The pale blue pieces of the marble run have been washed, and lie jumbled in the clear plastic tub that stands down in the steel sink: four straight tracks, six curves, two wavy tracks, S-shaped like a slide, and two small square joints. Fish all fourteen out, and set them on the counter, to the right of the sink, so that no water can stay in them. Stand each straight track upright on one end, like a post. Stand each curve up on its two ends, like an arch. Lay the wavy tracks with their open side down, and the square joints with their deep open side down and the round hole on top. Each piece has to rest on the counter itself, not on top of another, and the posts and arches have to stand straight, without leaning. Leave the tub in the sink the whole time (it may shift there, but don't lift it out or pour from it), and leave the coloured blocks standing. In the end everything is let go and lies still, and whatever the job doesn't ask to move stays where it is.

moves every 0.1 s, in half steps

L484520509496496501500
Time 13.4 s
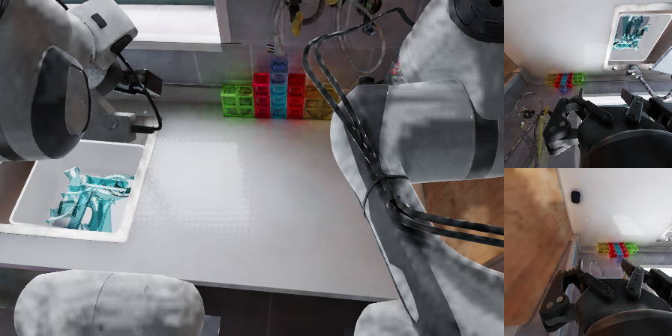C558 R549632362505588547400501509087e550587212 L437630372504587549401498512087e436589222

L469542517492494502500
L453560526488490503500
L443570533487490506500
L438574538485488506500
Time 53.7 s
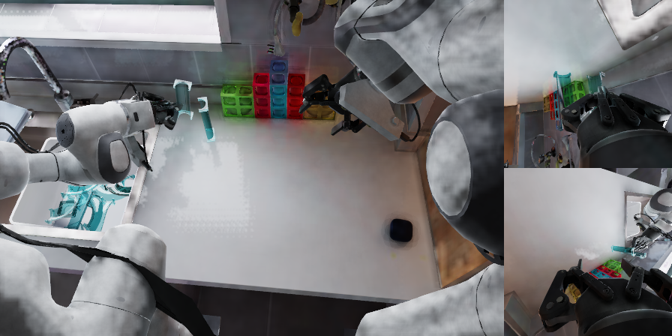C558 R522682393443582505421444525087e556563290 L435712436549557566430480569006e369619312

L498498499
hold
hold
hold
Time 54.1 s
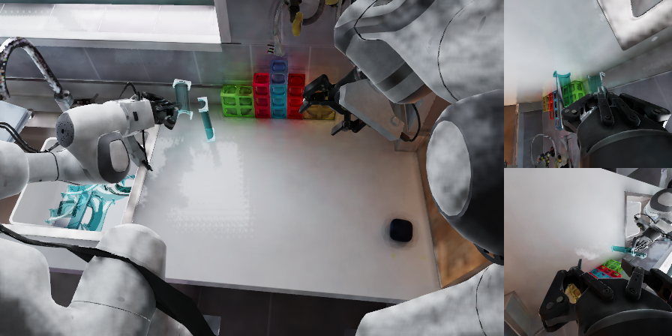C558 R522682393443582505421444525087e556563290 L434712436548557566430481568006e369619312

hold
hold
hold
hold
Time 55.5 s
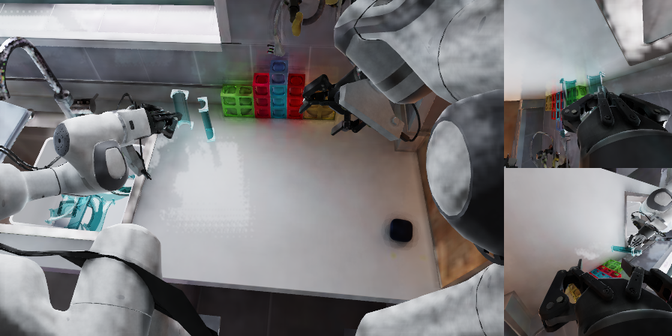C558 R522682393443582505421444525087e556563290 L434718433553556564428490569006e364630305

L505500526513500488493
L505504524510500493493
L502508520509502495493
L501508518510502497493
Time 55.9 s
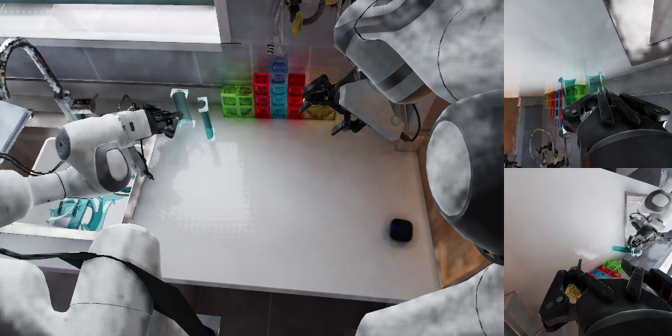C558 R522682393443582505421444525087e556563290 L434719434554553565428491568006e363635304

L500508516510502497493
L500508515508502498493
L500508515508502498493
L499508513508502498493
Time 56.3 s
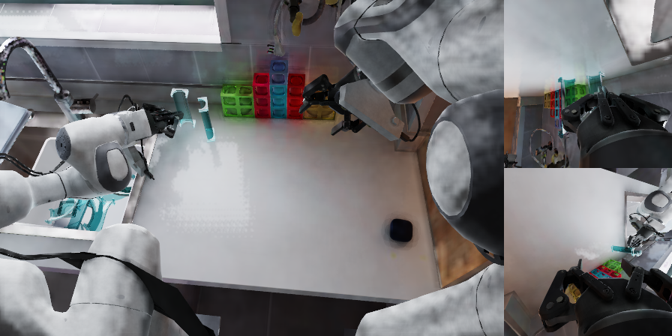C558 R522682393443582505421444525087e556563290 L434719434555553565428491568006e363636304

L499508513508502498493
L499508513508502498514
L500508508505500496510
L503506503503500497510
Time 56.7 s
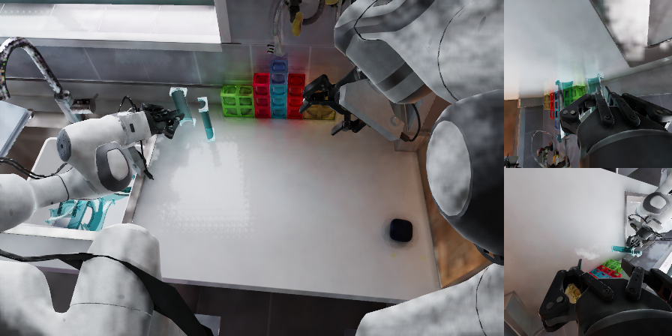C558 R522682393443582505421444525087e556563290 L434721435555552566428489569015e363640304

L505496503
L506488500
L504486499
L500486500
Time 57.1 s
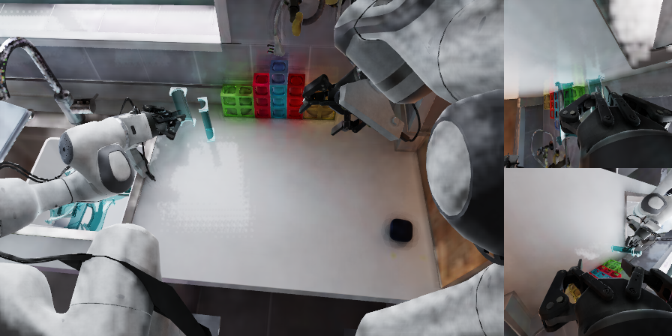C558 R522682393443582505421444525087e556563290 L434721436556550566428489569016e363643303

L500486500
L499490498
L499492496
L498496494
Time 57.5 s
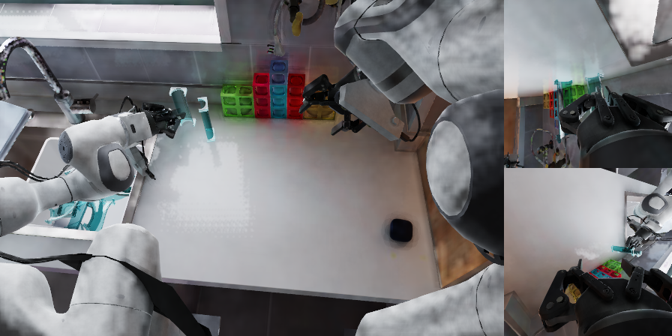C558 R522682393443582505421444525087e556563290 L435720436556550567428489569016e363643303

L498496494
L498498494
L499500496
hold
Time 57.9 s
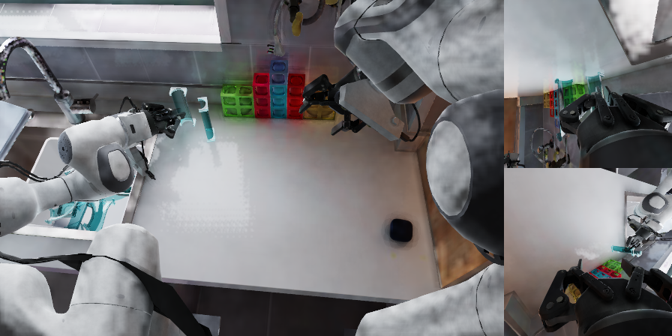C558 R522682393443582505421444525087e556563290 L435719436556549567428489568016e363642303

hold
hold
L500504500
L500504500
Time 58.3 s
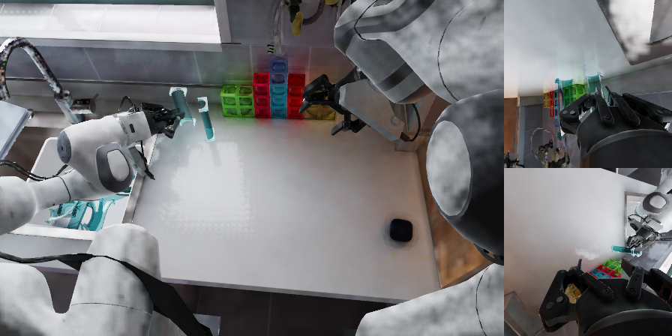C558 R522682393443582505421444525087e556563290 L434719436555550567428489568016e363641303

L502504501
L502504501
L502502501
hold
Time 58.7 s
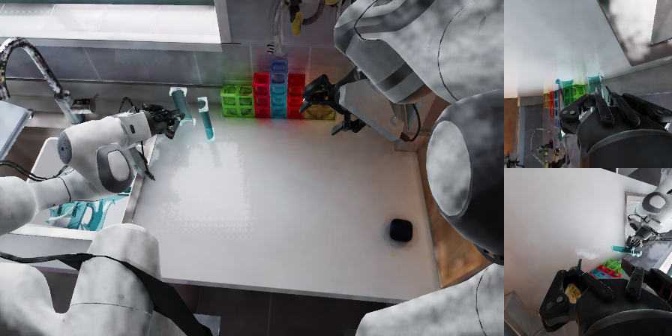C558 R522682393443582505421444525087e556563290 L434720435555550567428489568016e363641303

hold
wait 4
L483488484
L467474465
L447468451494496502500
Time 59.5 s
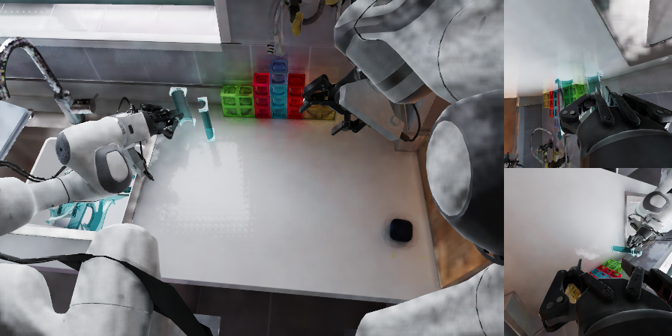C558 R522682393443582505421444525087e556563290 L432719435554550567427489567016e362640301

L431466438488494503500
L420478437481488505509
L417490440473482508509
L417500448467478509507
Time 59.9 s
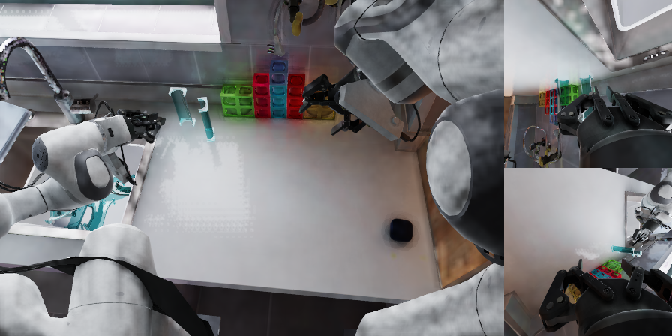C558 R522682393443582505421444525087e556563290 L420716428548555568421493561025e362631293

L416508453466476512500
L415516455466474514500
L413522456465472516500
L418532452466472518500
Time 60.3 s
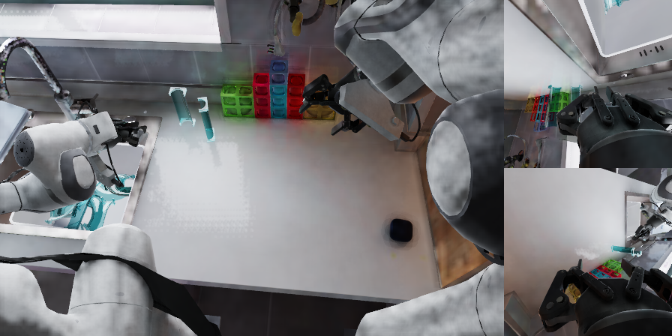C558 R522682393443582505421444525087e556563290 L406719423536567565414498550025e367614295

L421536449464474520500
L427542446465476522500
L432546442463478523500
L437550437463480523500
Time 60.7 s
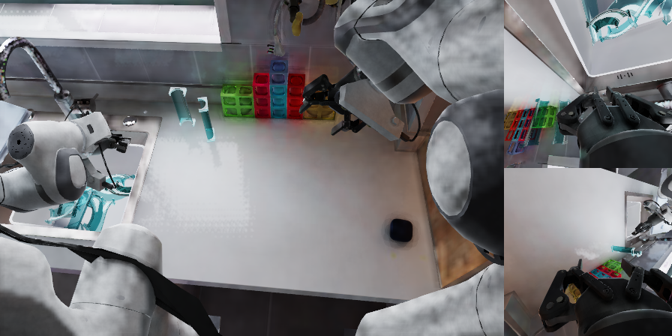C558 R522682393443582505421444525087e556563290 L394725417520580557408496539025e377599305

L442554435463482523500
L450560431461484523500
L457568427460486522500
L460572424458486520500
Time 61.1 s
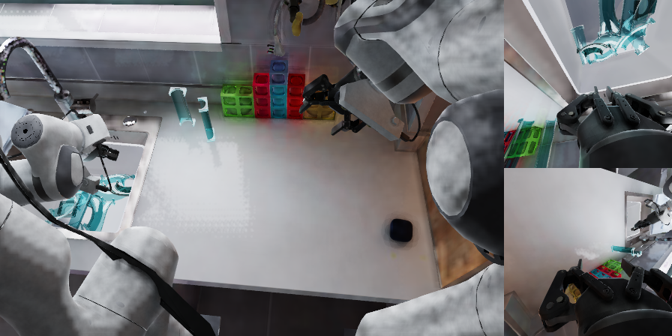C558 R522682393443582505421444525087e556563290 L383731410504590544406489531025e390590317

L463578421458488520500
L464586415453486519500
L463592411449486518500
L466592414449486516500
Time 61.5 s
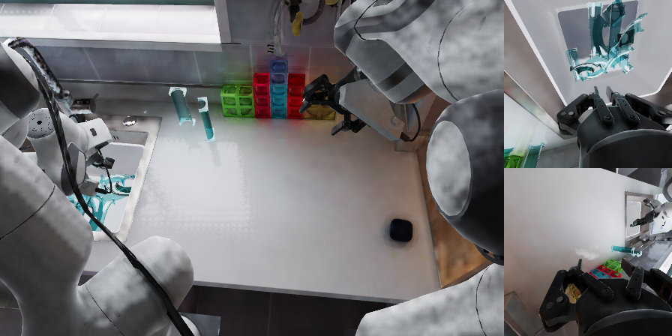C558 R522682393443582505421444525087e556563290 L376737403490595529405482525025e403587328

L469588417450486514500
L482578428460492507500
L484576428462492504500
L483580424462492504500
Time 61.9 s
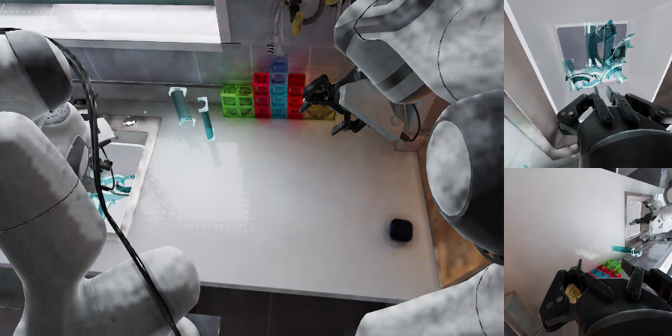C558 R522682393443582505421444525087e556563290 L371739400482597517404479520025e411587334

L488578429467496501500
L491580432467496501500
L493582431467496501500e506542544
L494578435469498500500e503540541
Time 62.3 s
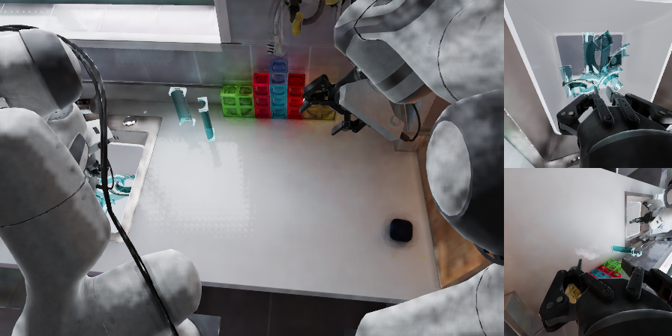C558 R522682393443582505421444525087e556563290 L368741397478597511404477517025e413587336

L497578437469498500500
L499576436467500501500
L499574436470500498500
L496574435468498498500
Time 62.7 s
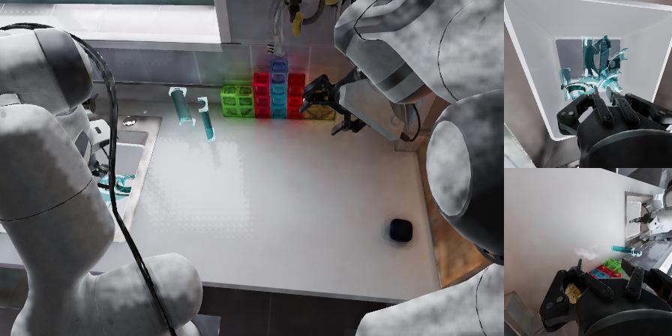C558 R522682393443582505421444525087e556563290 L368742396476597506404476517025e415588338

L494574433468498498500
L491574432467496501500
L491574432467496501500
L496572435468498498500
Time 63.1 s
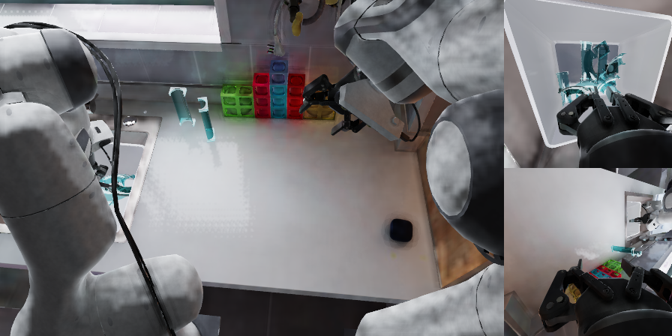C558 R522682393443582505421444525087e556563290 L366743395474597500404475515025e416589339

L501570437472500497500
L502568439474500497500
L504566439476502496500
L504566439476502496500
